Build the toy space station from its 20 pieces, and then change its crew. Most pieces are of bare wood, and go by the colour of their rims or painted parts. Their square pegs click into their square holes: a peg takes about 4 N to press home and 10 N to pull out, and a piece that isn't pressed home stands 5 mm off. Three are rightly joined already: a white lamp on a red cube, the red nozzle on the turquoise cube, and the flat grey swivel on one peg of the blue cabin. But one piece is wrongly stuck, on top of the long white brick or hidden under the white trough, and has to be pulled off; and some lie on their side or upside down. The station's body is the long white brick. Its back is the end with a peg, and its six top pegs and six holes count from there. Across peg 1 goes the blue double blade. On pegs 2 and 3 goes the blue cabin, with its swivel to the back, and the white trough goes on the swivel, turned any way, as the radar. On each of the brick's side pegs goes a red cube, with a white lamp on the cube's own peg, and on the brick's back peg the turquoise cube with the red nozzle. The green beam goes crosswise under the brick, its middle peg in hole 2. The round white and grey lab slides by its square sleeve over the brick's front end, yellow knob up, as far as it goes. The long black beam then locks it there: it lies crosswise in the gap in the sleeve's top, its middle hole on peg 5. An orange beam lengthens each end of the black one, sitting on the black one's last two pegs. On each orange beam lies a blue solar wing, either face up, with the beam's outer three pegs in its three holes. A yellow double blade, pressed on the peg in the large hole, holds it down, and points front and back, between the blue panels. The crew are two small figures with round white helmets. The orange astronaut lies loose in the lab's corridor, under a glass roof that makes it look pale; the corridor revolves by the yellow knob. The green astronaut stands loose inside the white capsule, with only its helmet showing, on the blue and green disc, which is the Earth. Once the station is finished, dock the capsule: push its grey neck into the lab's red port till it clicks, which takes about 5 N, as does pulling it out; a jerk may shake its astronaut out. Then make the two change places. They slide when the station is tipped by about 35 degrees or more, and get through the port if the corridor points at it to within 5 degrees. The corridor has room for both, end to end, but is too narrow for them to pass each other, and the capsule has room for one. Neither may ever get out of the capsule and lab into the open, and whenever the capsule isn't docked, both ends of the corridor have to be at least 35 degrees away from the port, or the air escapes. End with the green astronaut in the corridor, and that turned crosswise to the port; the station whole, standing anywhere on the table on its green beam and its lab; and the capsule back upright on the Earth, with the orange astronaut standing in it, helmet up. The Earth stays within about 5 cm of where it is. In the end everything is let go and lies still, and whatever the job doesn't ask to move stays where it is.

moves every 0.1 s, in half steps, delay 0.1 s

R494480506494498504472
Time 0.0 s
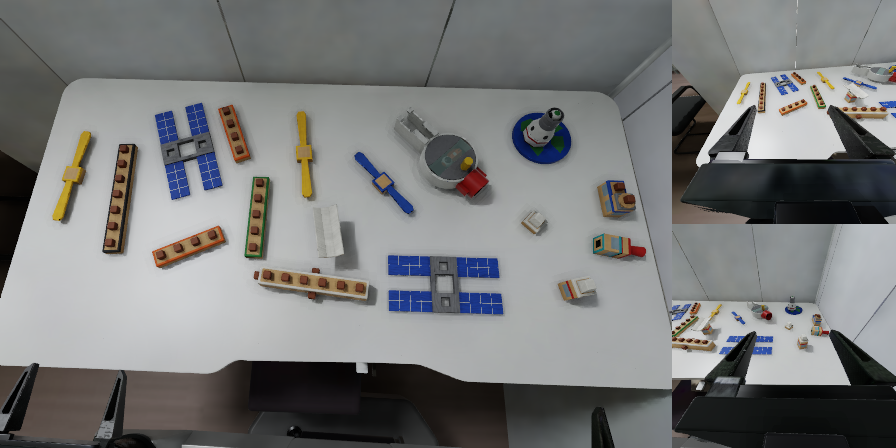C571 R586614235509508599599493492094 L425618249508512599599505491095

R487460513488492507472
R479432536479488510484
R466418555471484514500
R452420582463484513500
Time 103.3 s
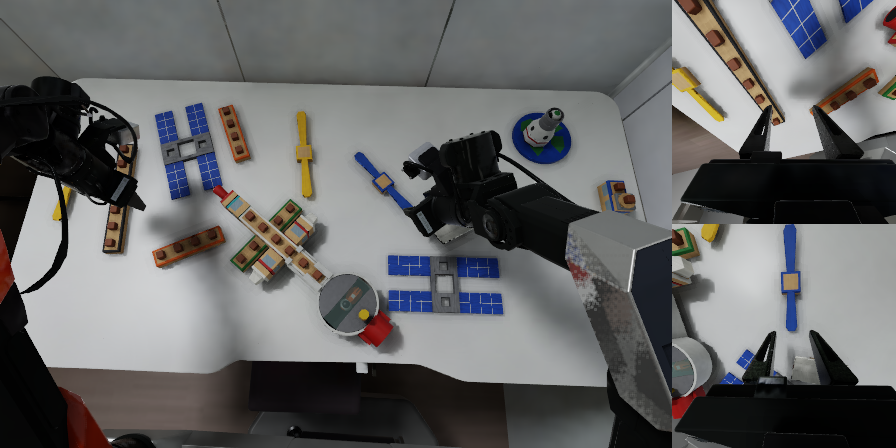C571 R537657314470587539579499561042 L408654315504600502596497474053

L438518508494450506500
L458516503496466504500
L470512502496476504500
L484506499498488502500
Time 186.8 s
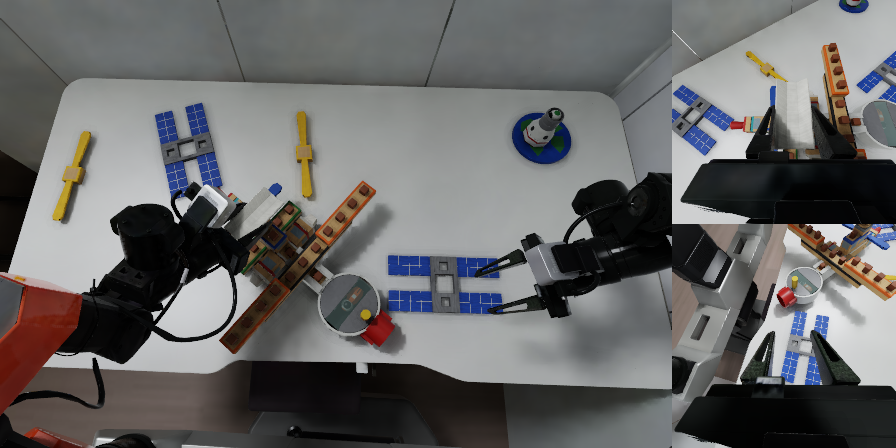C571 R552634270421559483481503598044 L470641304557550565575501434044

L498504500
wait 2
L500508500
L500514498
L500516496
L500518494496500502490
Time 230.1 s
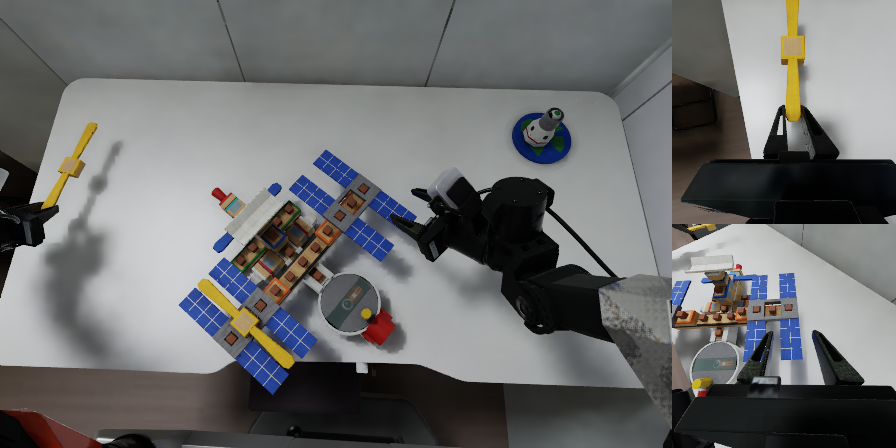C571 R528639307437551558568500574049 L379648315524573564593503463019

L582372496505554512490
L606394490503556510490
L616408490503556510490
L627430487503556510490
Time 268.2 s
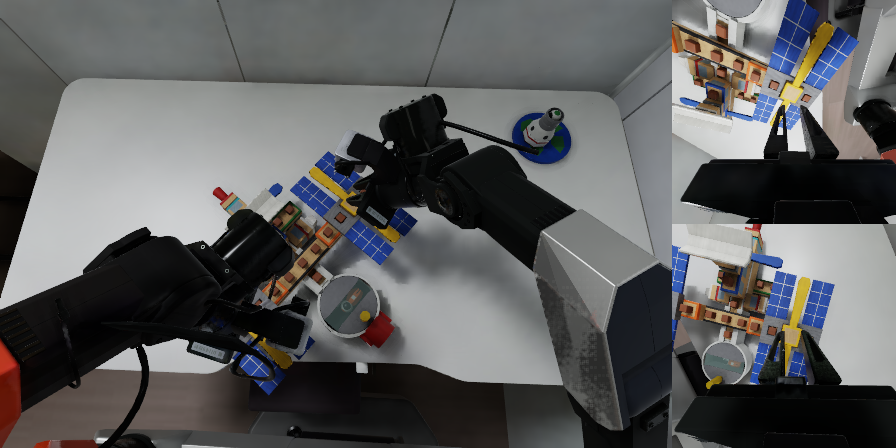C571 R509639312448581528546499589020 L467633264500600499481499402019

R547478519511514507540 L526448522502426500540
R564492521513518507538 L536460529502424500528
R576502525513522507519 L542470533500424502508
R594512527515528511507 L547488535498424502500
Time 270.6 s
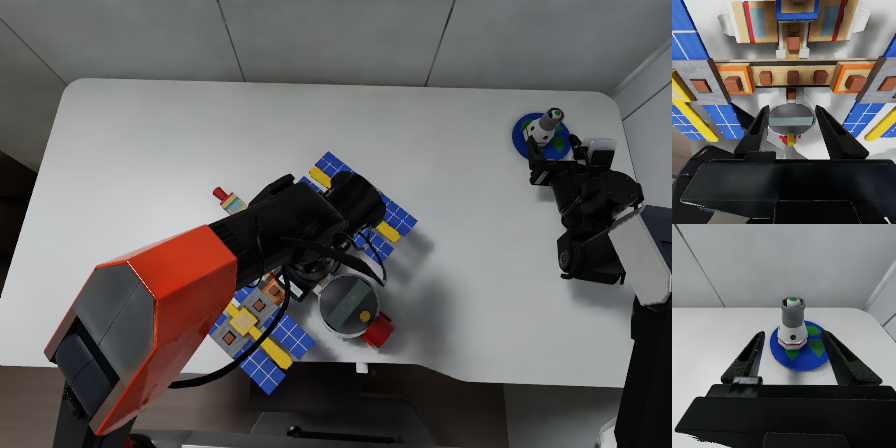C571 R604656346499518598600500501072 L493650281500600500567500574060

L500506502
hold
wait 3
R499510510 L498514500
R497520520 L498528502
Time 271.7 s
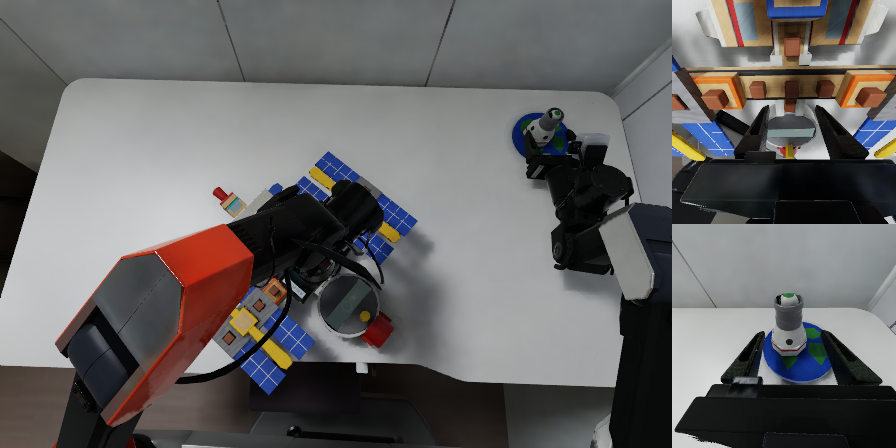C571 R605661352501517599600500500072 L494659282501600501567499574060

R493518519 L496526498
R495514514 L496520500
R495508508 L496514500
R494508506 L498508500
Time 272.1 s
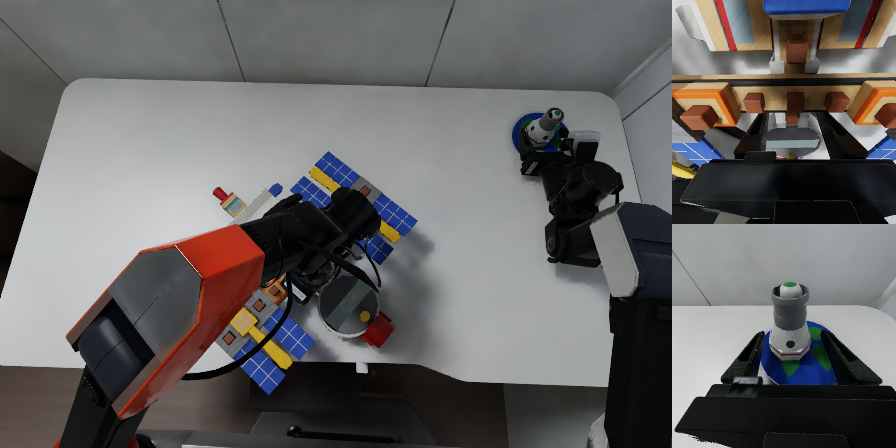C571 R605664355500517599600500500072 L493663282500600501567499574060

R494504502498498500460 L498504500500500500460
R494502500498498500460 L498502500500500500460
R494502500500498500460 L498500500500500500460
R494502500500498500460 L498500502500500500462
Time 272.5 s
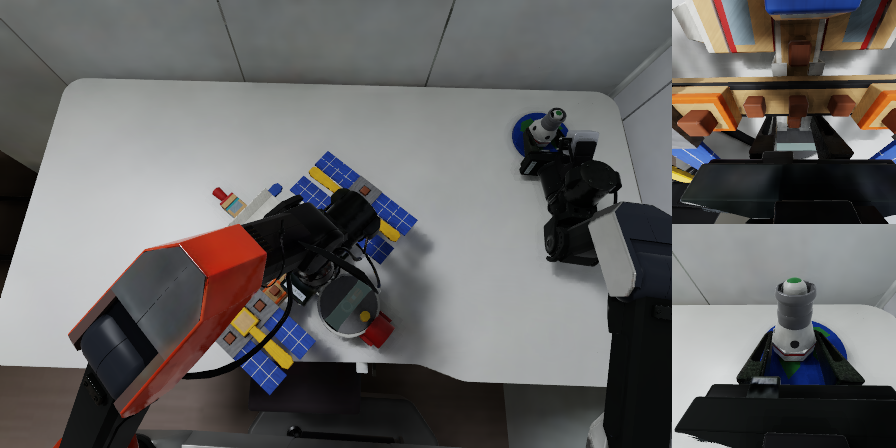C571 R605664356500517599600500500050 L493664281500600500567500574039

R494500500500498500460 L498500502500500500462
R496502500500500500460 L498500502500500500462
hold
R496500500
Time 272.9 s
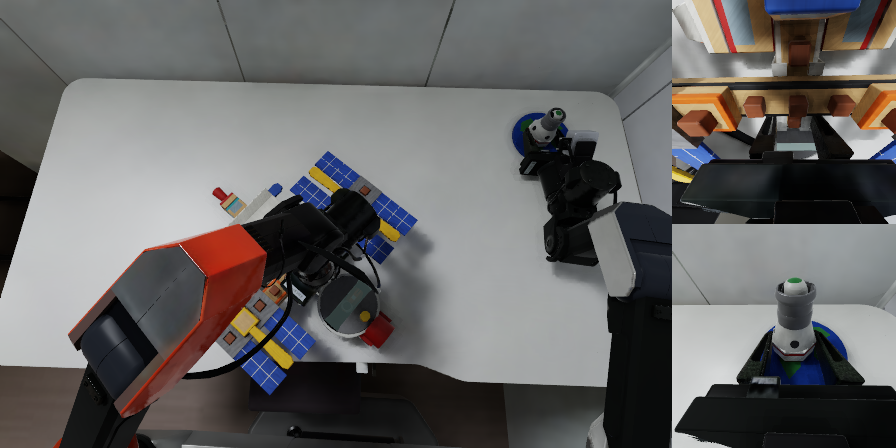C571 R604664356500517599600500500050 L493664281500600500567500574039

hold
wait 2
R502478502 L500500500
R506456502
R493436490498498494490
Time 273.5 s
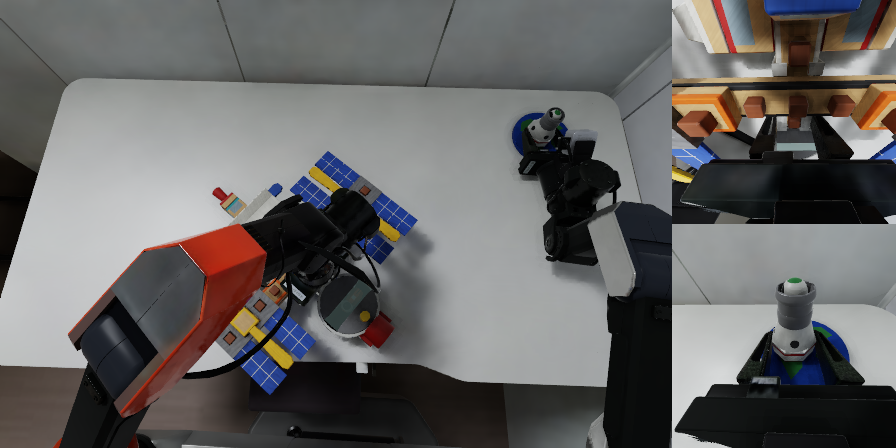C571 R604663356500519598600500500050 L493664282500600500567500574039

R480426479495496488490
R465440458487492483490
R452456443480488479490
R447472434476488480490
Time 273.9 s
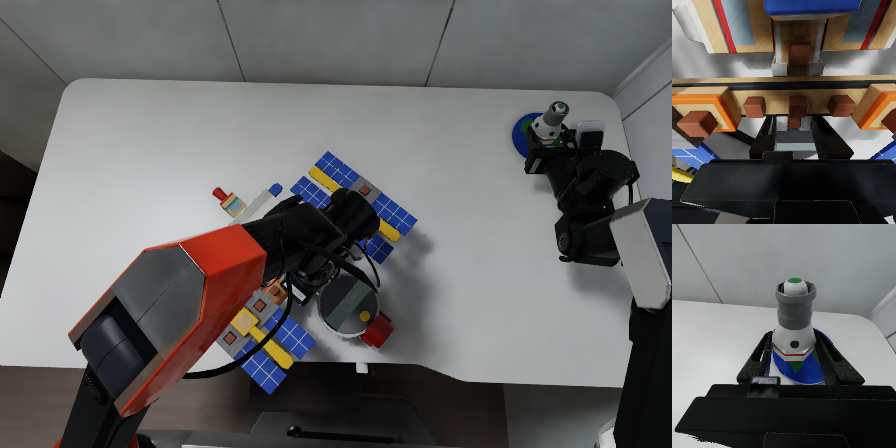C571 R598654348498529596599489506050 L493664282500600500567500574039

R449478432476488480490
R451482431476488478490
R451484431478490478490
R451484431478490478490
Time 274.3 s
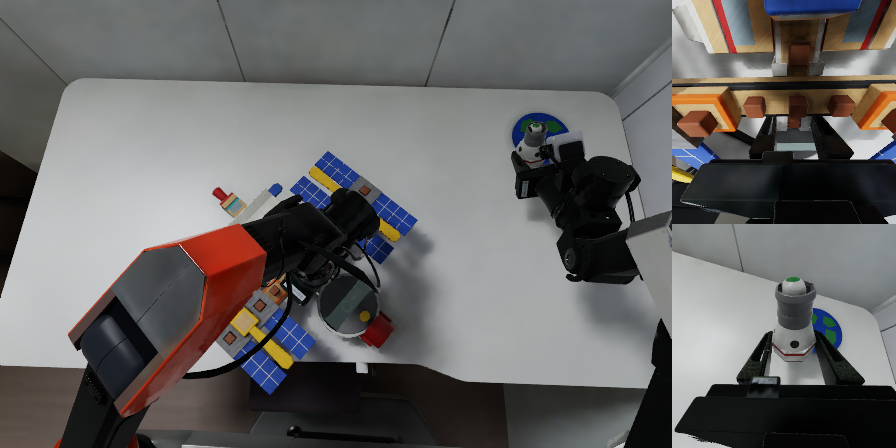C571 R588653335496546589595476517050 L493664282500600500567500574039

R449488432476488478490
R449488434478488480490
R449490434478488480490
R449492432478488478490
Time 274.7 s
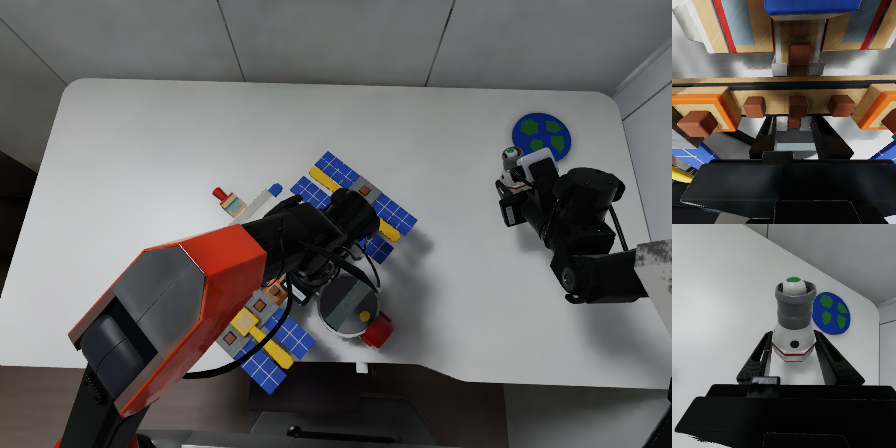C571 R579653321497562579589465530050 L493664282500600500567500574039

R447494434478488478490
R445494436478488478490
R445494434476488478490
R445494434476488480490
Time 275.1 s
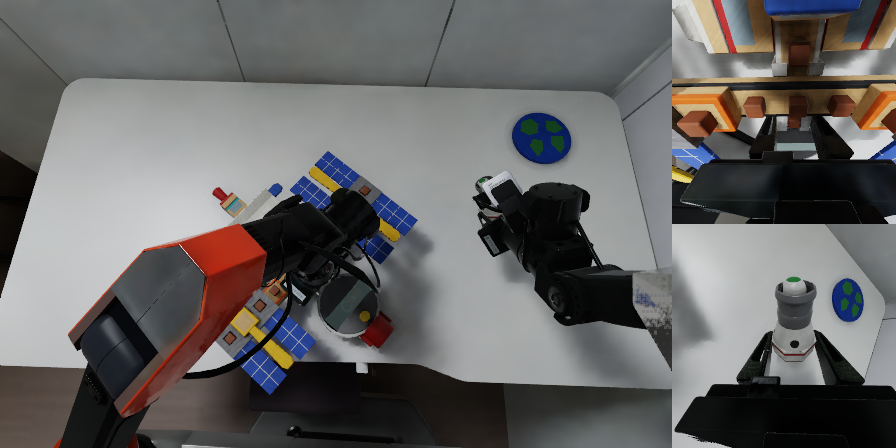C571 R569654307503575566580458544050 L493664282500600500567500574039

R445494438478488480490
R444494442480486479490
R442496442478486478490
R440496442478488478490 L502478500
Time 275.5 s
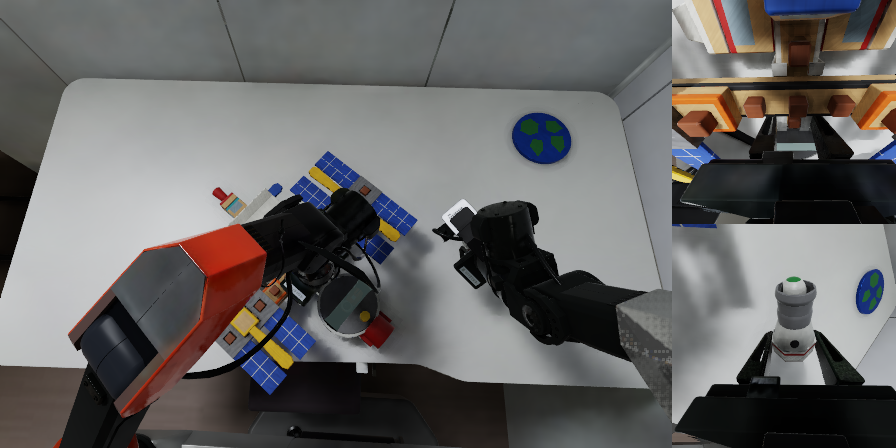C571 R559655294511585552568455558050 L493664282500600500567500574039

R438496444478488480490 L502458500500500498490
R436498444478486480490 L493440513500494498490
R436500446478486478490 L486424529502486496490
R434502449476486478490 L476434556508480493490
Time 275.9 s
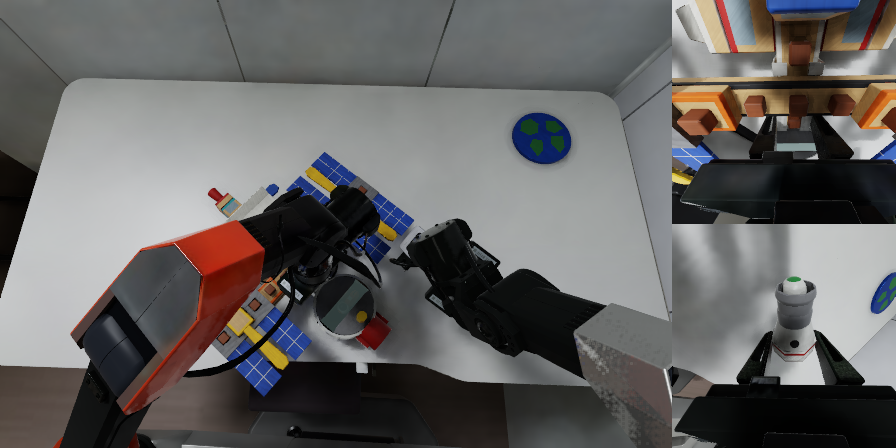C571 R547655282521590539556456570050 L490659282496600497564505576039

R430500451476486478490 L467454573508476493490
R429498465478488480490 L459476571506476496490
R426500477481488483490 L459492567504476498490
R442500500491494491490 L470496550504482498490
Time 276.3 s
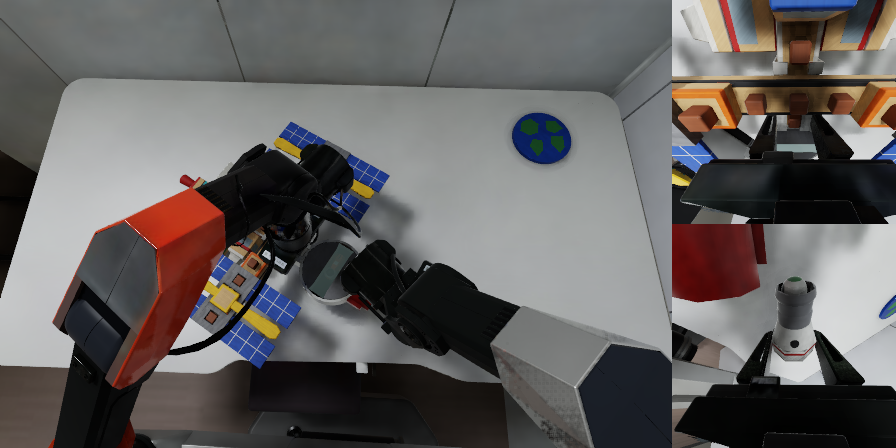C571 R535655274531591526544462581050 L483656295497600500552502585039

R457498513 L481492537504488498490
R481496513 L495486518502494496490
R495496508 L503482510
R502496504 L506480502
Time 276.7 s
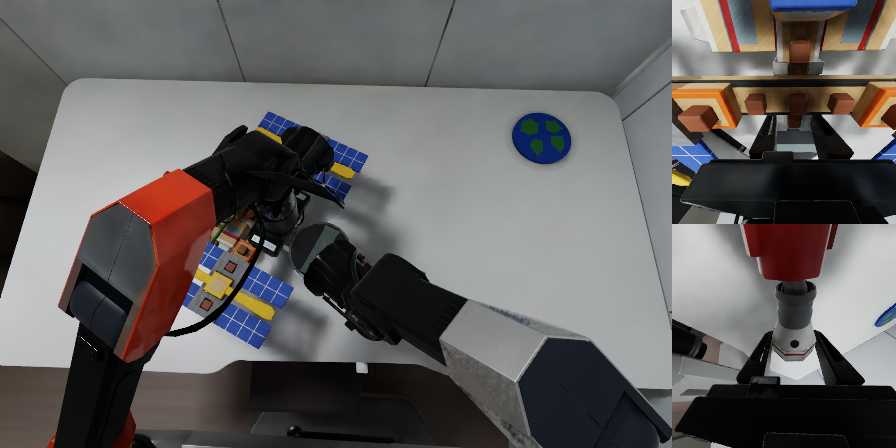C571 R529656275532591525543462582050 L479657300496600499547502588039

R502496504 L508480501
R502496504 L508480501504500496490
R502496504 L508480501504500496490
R502498502 L506482502
L506484502
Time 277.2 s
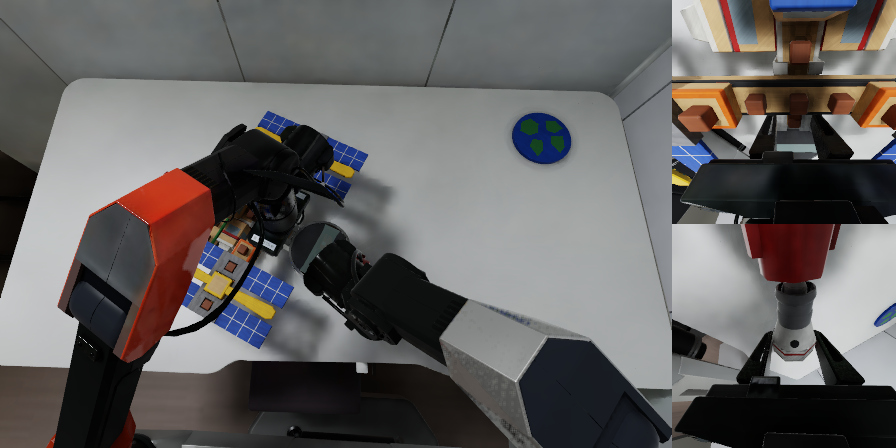C571 R529656275532591526543462582050 L480656300497600500547501588039

L504490502
hold
hold
hold
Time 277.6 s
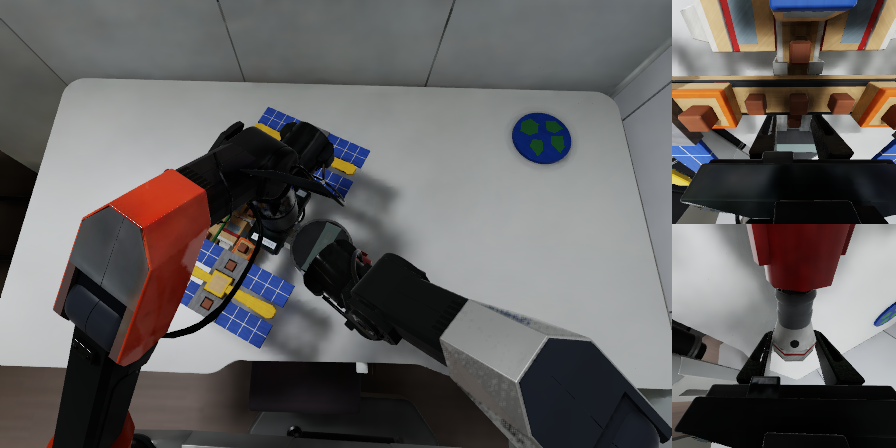C571 R529655275532591526543462582050 L480655300498600501547500588039

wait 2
R500490498498502496490
R498480498497504492490
R496486500500502494490
R494496500
R498502498
